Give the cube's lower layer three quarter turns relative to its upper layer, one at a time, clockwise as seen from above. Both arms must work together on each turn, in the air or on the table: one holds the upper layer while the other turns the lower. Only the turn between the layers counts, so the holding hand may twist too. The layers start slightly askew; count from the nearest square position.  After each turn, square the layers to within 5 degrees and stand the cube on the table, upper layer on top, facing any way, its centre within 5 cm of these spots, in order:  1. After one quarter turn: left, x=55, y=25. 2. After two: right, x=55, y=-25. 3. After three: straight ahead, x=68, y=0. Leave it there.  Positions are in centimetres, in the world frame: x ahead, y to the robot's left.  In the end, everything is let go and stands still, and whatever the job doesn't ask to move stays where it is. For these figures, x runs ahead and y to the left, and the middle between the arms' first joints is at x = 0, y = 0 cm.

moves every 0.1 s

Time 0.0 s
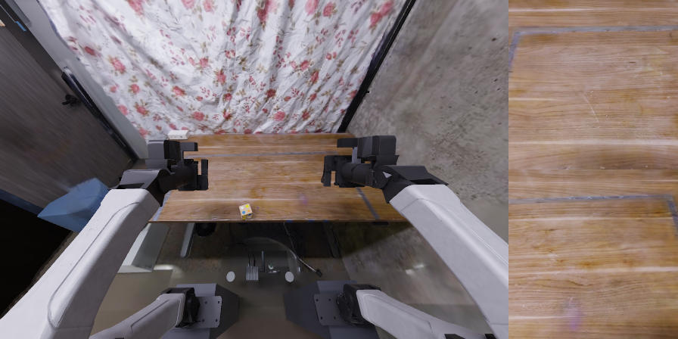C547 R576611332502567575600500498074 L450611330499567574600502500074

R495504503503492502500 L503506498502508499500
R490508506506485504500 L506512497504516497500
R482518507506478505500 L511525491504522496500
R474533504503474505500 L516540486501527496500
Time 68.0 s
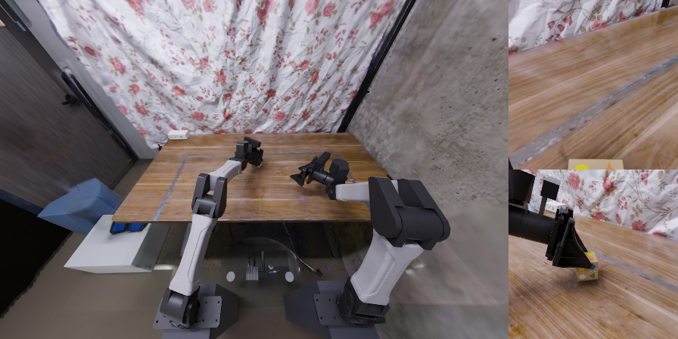C547 R555641371429515569570502571074 L510654412556536575580501440047

L500507499
L500506500
L500506499
L500506500
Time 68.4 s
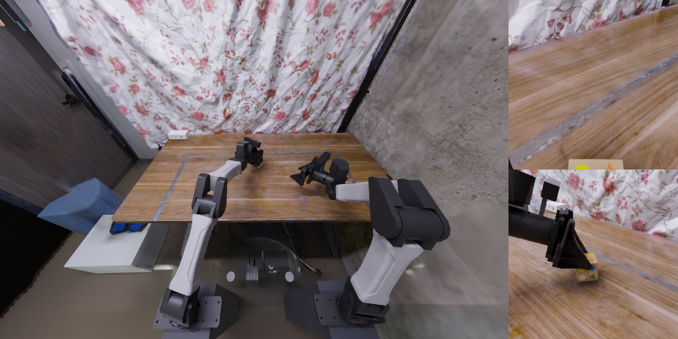C547 R555641371429515569570502571074 L510654412556537574580501440047

L500505500
L500503500
hold
hold
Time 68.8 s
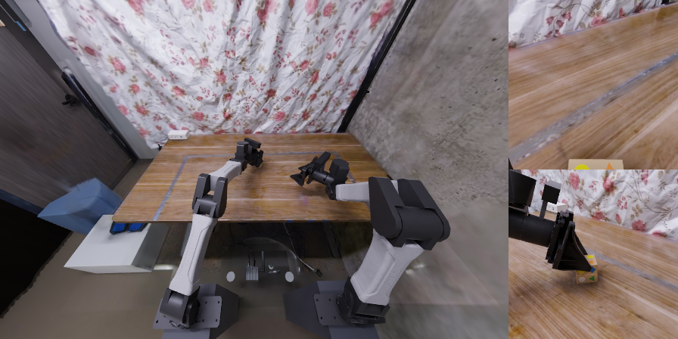C547 R555641371429515569570502571074 L510655412556537574580501440047

L500500500499500500529
L499500500499500500529
L499499501500500500523
hold
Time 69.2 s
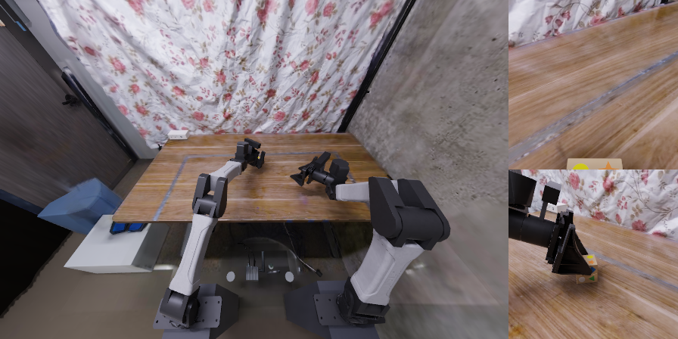C547 R555641371429515569570502571074 L511656412556537574579500439075

L499498501
L499498501
L499498501
L493489493
L486480484
L480474474
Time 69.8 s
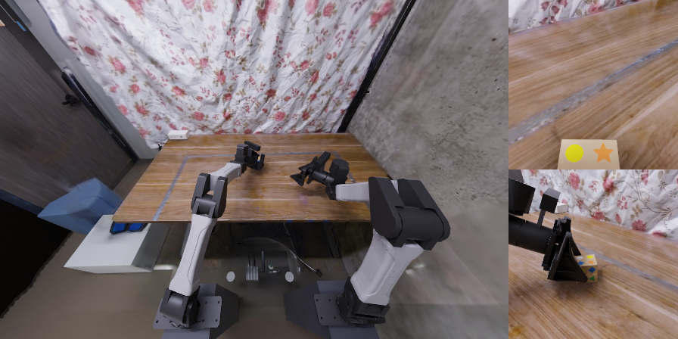C547 R555641371429515569570502571074 L510660409556540572579499439075

L476456471504500499500
L477445482508499498500
L475445484509499498500
L477456483508499499500
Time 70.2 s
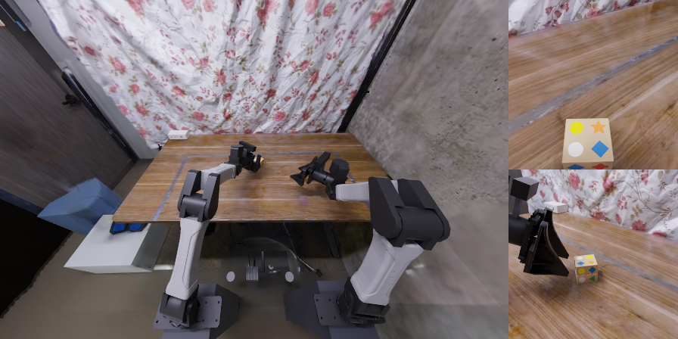C547 R555641371429515569570502571074 L505654401557540572579498439075

L479470479505500499500
L481475481504500500500
L483476484504500500500
L485473488506500499500
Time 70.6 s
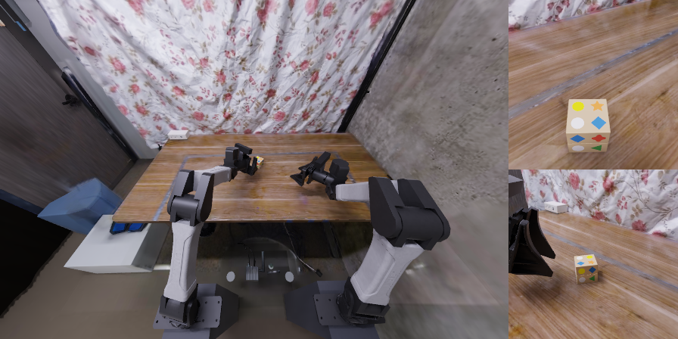C547 R555641371429515569570502571074 L499653394557540572579497439075

L487470491507500499500
L488471491506499499500
L489472492505499500500
L488473492505499500500
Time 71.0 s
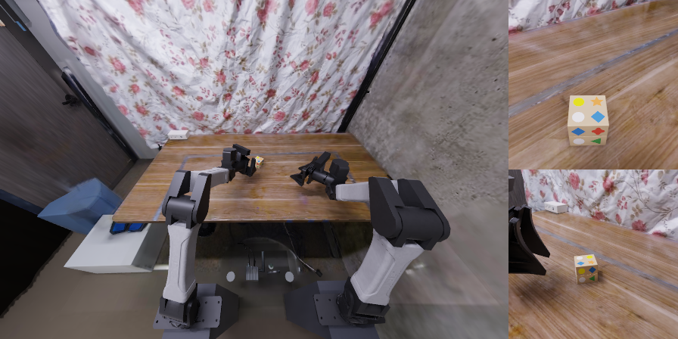C547 R555641371429515569570502571074 L498652392557539572579498439075

L488473492505499500500
L488475493505499500500
L491475496506499500500
L493475498506500499500
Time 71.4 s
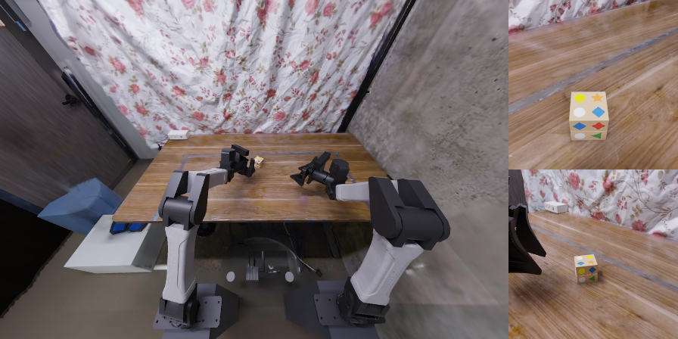C547 R555641371429515569570502571074 L497651390557539572579498439075

L493475498506500499500
L493475498505500500500
L493476498505499500500
L494478499505499500500
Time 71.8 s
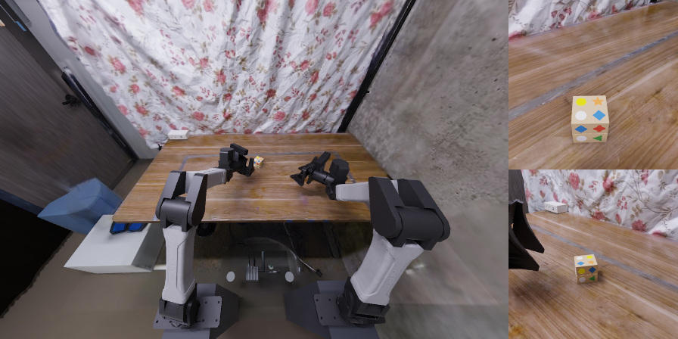C547 R555641371429515569570502571074 L496649390557538573579499439075

L496484500503499500500
L498494500
L499502500
L499505499
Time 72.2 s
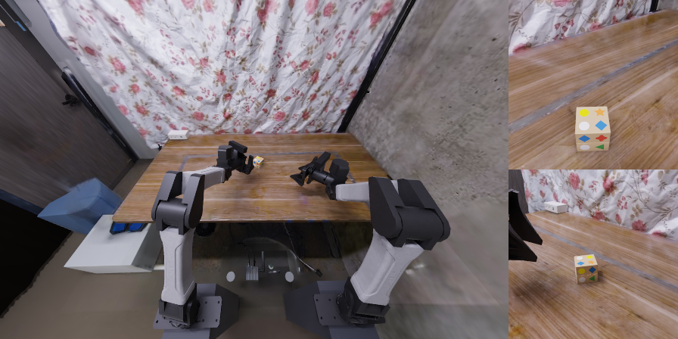C547 R555641371429515569570502571074 L495644390557535574579501439075

L499505499
L499504499
L500503500
L500503500
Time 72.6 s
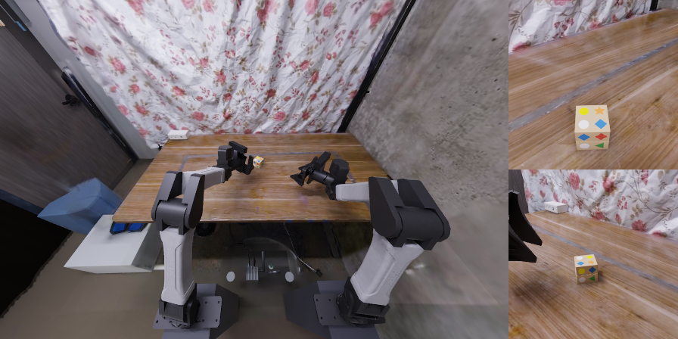C547 R555641371429515569570502571074 L495644390557535574579500439075

L500503500
L500502500
L500502500
L500502500
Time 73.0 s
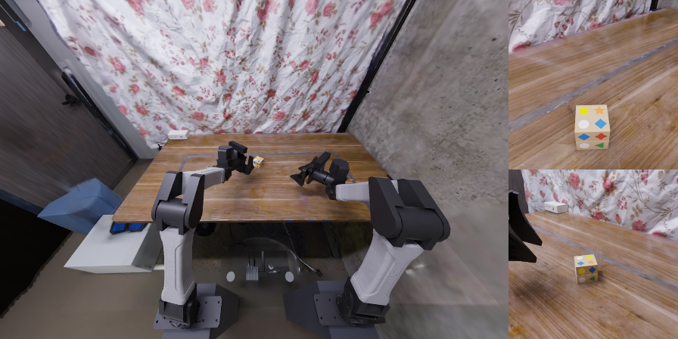C547 R555641371429515569570502571074 L495644390557535574579500439075

L500502500
hold
hold
hold
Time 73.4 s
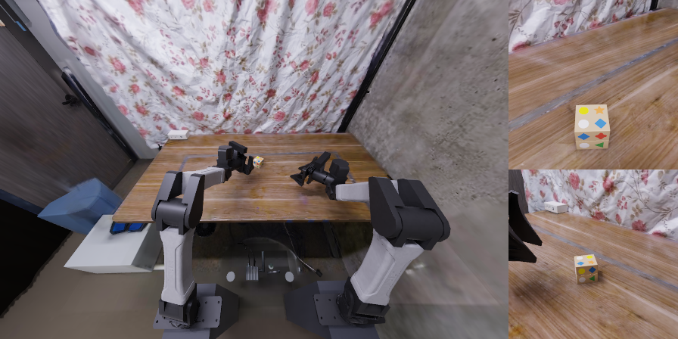C547 R555641371429515569570502571074 L495644390557535574579500439075

hold
hold
hold
hold
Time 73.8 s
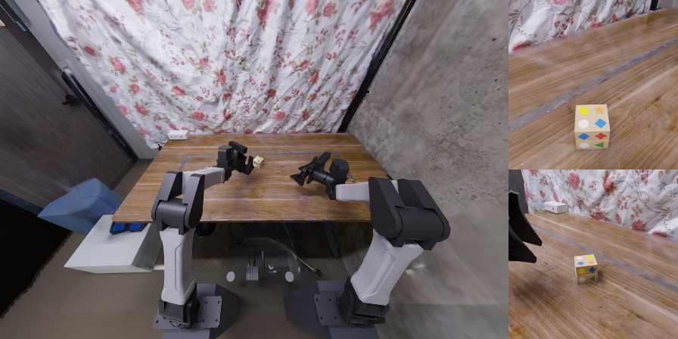C547 R555641371429515569570502571074 L495644390557535574579500439075

done
